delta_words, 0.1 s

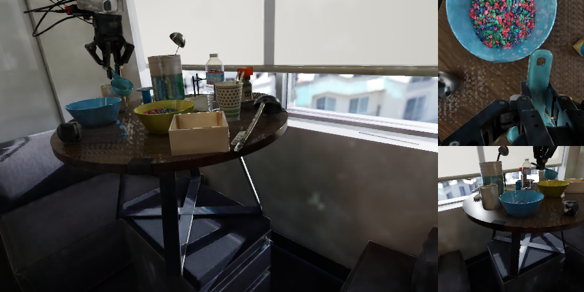R -322 73 793, -16 98 14, 75 3 66, 22. Camera 235, -2 38 92, 100 6 0

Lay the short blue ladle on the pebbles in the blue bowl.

R left 79 down 17 away 49 tipnear 6 ccw 2 tipright 8 close 22
